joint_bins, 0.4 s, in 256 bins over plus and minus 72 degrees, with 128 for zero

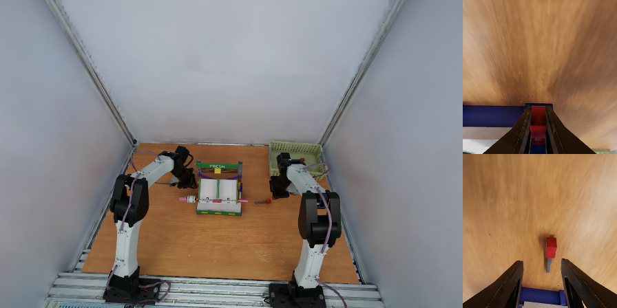R joints 4 115 88 -60 -9 87, 387 -252 61, 3 16 -99, -99 -12 -5, 38. L joints -13 131 104 -58 21 -103, 433 139 34, -1 -37 -93, 100 -3 0, 13. Camera -51 -64 895, 63 2 -77, 3 -100 0

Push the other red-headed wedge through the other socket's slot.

128 128 128 128 128 128 104 128 128 128 128 128 128 0
